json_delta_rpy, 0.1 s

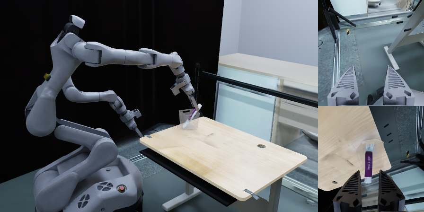R 726 -70 146, 43 -10 -90, 21 98 0, 72. L 445 224 -146, 52 -1 -86, 0 -100 1, 119. Base. Camera -291 -1814 883, 37 86 -34, 92 -40 0

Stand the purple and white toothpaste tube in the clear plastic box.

{"right": {"position": {"x": -5.2, "y": -2.0, "z": 0.8}, "rotation": {"roll": -0.6, "pitch": 0.3, "yaw": 0.1}}}
